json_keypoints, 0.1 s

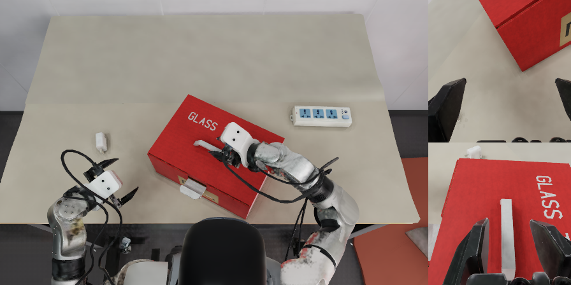R 314 26 183, 38 77 -51, 91 -40 7, 36. L 241 249 141, 71 -45 -54, -69 -61 -40, 82. Camera -6 5 876, 43 4 -90, 6 -100 -1
{"right": {"points": [268.6, -66.3, 244.3, 288.7, 37.5, 181.3, 339.6, 15.2, 185.3]}, "left": {"points": [156.0, 302.9, 205.6, 206.3, 218.1, 120.4, 276.2, 280.2, 160.6]}}

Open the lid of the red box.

{"right": {"points": [268.7, -67.4, 243.0, 289.0, 36.3, 179.6, 340.1, 13.8, 183.9]}}
